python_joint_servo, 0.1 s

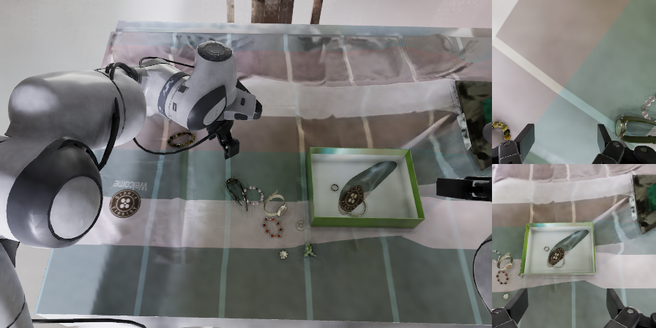R joints -5 -64 -8 -161 -3 125 -9, 346 -365 396, 47 1 -89, 0 -100 -1, 88. L joints -1 36 -22 -102 19 133 19, 610 78 74, -2 2 -100, -79 -61 0, 73. Camera 69 -7 964, 48 1 -88, 3 -100 0
right.servo_j([-0.080, -1.111, -0.138, -2.818, -0.044, 2.182, -0.158])
right.gripper.move(0.088)
left.servo_j([-0.022, 0.634, -0.383, -1.775, 0.335, 2.317, 0.326])
left.gripper.move(0.073)

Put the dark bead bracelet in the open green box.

left.servo_j([0.070, 0.643, -0.401, -1.783, 0.340, 2.354, 0.546])
left.gripper.move(0.072)
